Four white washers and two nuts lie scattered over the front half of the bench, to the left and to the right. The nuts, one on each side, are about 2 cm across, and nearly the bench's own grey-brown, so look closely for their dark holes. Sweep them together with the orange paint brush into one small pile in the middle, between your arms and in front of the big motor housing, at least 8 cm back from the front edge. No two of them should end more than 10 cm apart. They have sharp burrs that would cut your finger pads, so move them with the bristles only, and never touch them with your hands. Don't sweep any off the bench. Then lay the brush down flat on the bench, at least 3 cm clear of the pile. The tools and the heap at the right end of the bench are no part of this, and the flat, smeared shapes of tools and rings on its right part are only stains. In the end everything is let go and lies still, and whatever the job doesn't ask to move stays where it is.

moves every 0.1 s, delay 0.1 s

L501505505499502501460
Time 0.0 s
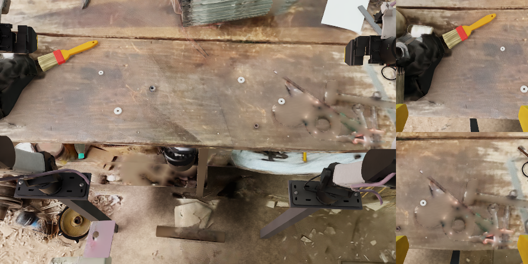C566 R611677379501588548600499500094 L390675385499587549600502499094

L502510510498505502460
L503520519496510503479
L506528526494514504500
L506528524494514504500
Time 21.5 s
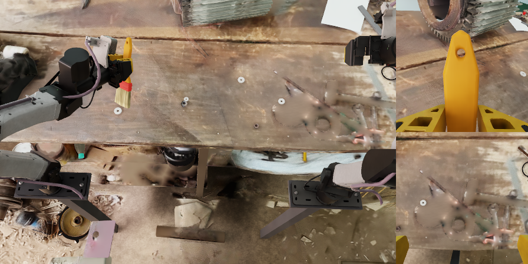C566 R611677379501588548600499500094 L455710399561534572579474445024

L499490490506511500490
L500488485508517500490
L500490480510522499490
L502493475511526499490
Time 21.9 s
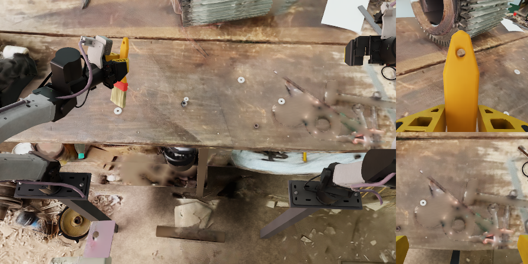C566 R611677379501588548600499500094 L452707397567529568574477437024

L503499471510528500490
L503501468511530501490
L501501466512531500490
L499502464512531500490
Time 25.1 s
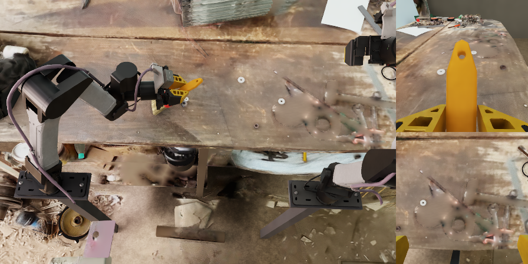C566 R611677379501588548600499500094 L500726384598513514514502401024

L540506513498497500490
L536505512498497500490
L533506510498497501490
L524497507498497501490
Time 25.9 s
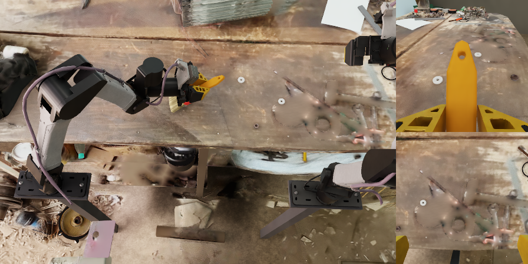C566 R611677379501588548600499500094 L513728387597520516516498401024

L505462513503503507490
L508479520504505512490
L508492523505506516490
L509498523506507517490
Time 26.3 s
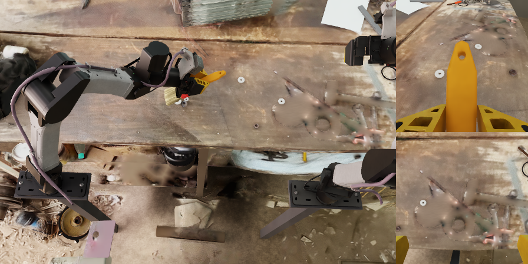C566 R611677379501588548600499500094 L513724390592537512515495401024

L510504523507508517490
L507517524505509519490
L504526524504508521490
L502526525505508520490
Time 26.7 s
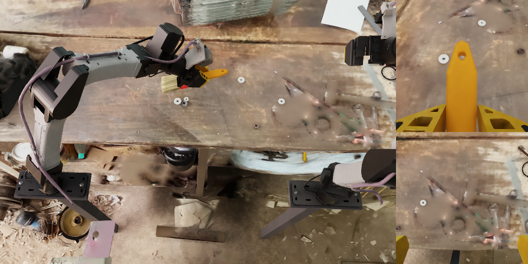C566 R611677379501588548600499500094 L514727395581558504508496400024

L502522525506507518490
L502516522506506513490
L501514520506504511490
L499514517504503510490
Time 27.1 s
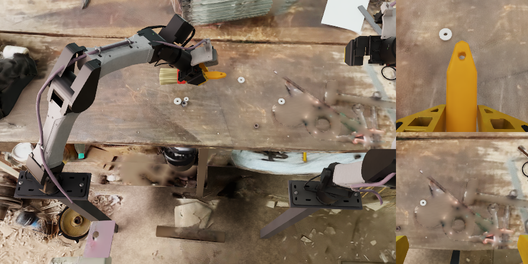C566 R611677379501588548600499500094 L513734400568573498501497400024

L499514515503503510490
L499514514502502508490
L500513513503502507490
L500511511502501505490
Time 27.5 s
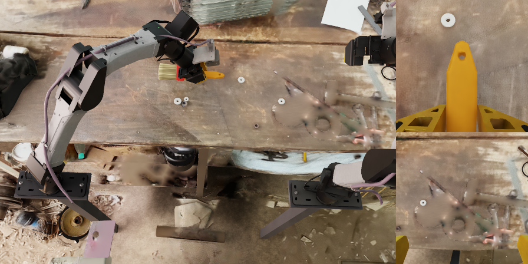C566 R611677379501588548600499500094 L512737402560580497498498400024

L500511510502501505490
L499511510501501506490
L499512510501501506490
L500511509501501504490
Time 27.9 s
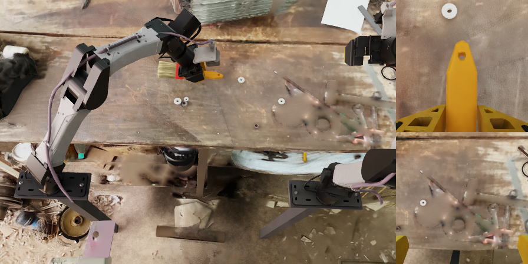C566 R611677379501588548600499500094 L511739404556583496496498400024

L501509507
L501507506
L501506505
L501506505
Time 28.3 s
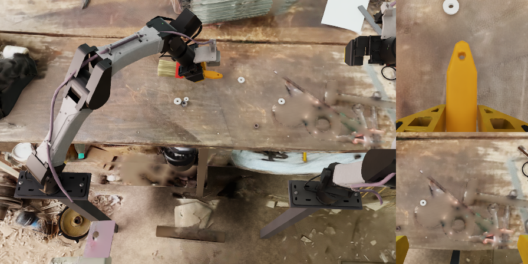C566 R611677379501588548600499500094 L511739405554584497495499400024

L501506504
L501506503
L500504502
hold
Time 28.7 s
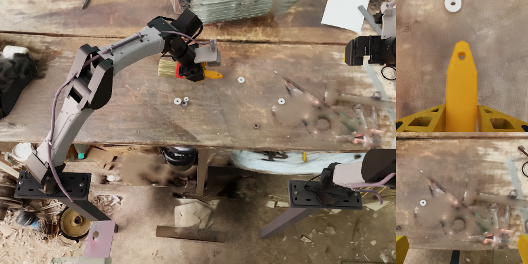C566 R611677379501588548600499500094 L511741406553584497495499400024

hold
hold
hold
hold
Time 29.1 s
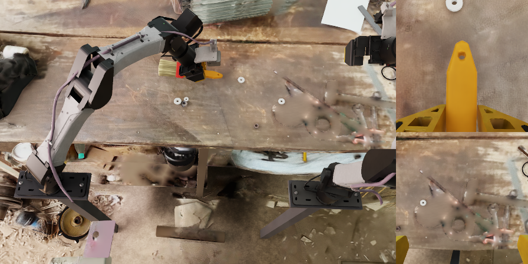C566 R611677379501588548600499500094 L511741406553585497495499400024

L500504500500500498490
L501508501500500496490
L500519500499500492490
L497528497497500489490
L495529493495500489490
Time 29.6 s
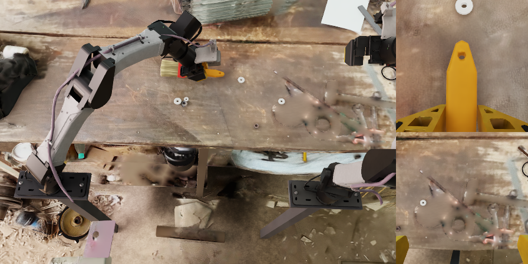C566 R611677379501588548600499500094 L513745409559581501496504400024

L496522491495501490490
L497514490495500494490
L495515488495500499490
L494516487495500501490
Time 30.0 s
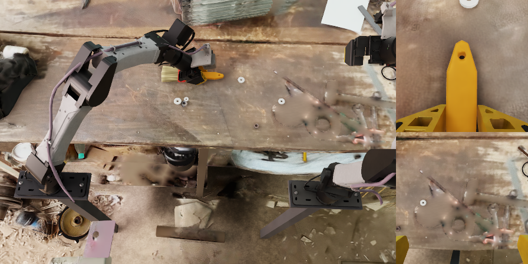C566 R611677379501588548600499500094 L513750410568573500496504400024

L494515487495500501490
L494515487495500502529
L494515487495500502529
L494515487495500503522
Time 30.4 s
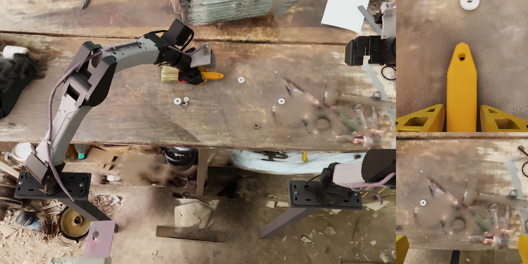C566 R611677379501588548600499500094 L513750411569572500496504400040

L494516487495500503500
L494515488495500504500
L495515490496500504500
L496513494498500503500
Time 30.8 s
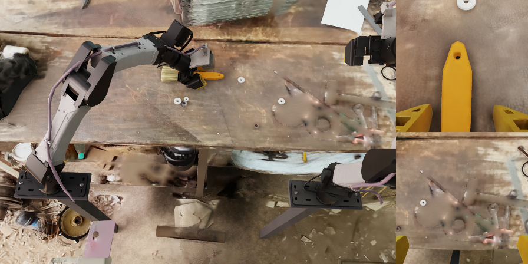C566 R611677379501588548600499500094 L513750409570571499496502400051

L496513494498500503500
L495505495498500504500
L496496496499500504500
R495503501500498500460 L495481497500499503500
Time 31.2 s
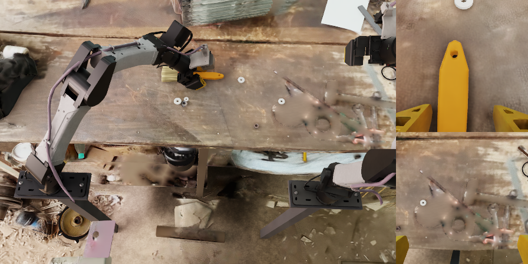C566 R611677379501588548600499500094 L512750408569572497496500400051

R491505503500496500460 L496467500
R489507503500495500480 L498458503
R478511506501491500500 L492448505504495498540
R469516508501487500500 L487440506506493496540
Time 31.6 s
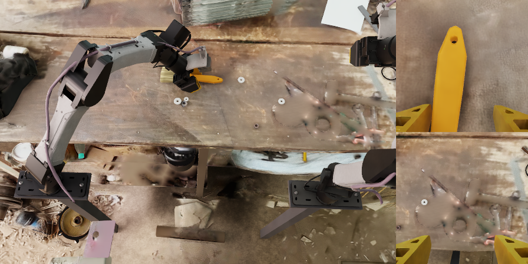C566 R609678380499588547600500503054 L508750404563577493497494400062

R467516507501486500500 L485436505507492495521
R467516506501486500500 L477438506506490494500
R466516506502485500500 L470447505505489495500
R464517506501484500500 L465454504504487496500
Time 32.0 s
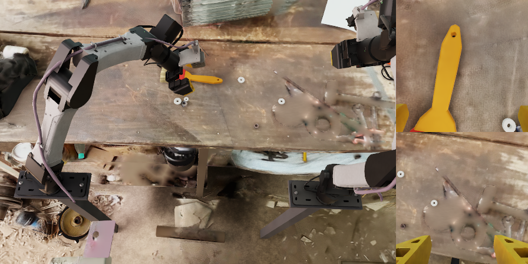C566 R599684384492588547598499517053 L500740402562578498504494400093

R473513503501488500500 L476459506505490495500
R473513504501487500500 L476458506506490495500
R470516506501486500500 L473458504506489495500
R464519507500483501500 L466456502506488496500
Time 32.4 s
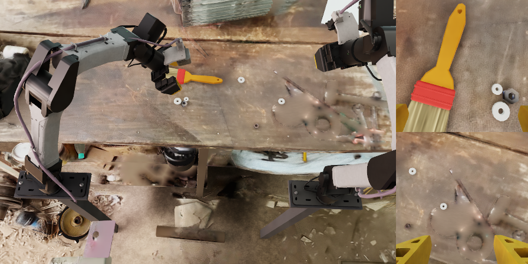C566 R590689386486587548595498530053 L489736400560580503514493401093

R472517505499487501500 L476457507507490495500
R471519506499486500500 L476458507507490495500
R468519507500485500500 L472462503505489496500
R462522508499483500500 L465461501505488497500
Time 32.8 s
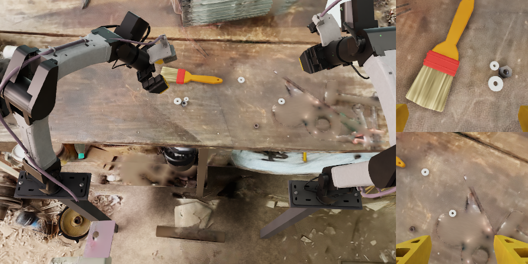C566 R581693389480586547590498543053 L478731399559580510525493403093

R471519504498486500500 L474462504506490496500
R471519504499486500500 L474462504506490496500
R468519505500485500500 L471465501505490497500
R463523506499483500500 L464464499504488497500
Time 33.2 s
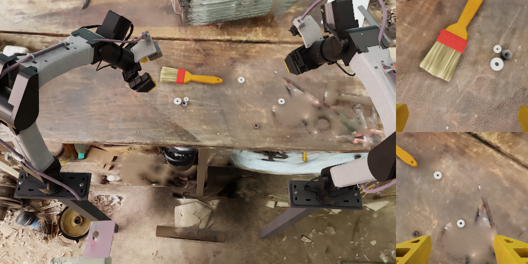C566 R572698392474586544583497555053 L468726397557581515535493406093

R471520503498486500500 L474465503506491497500
R471520504499486500500 L473465503506491497500
R468519505500484501500 L470467500505490497500
R462523505499482500500 L462466499505488498500
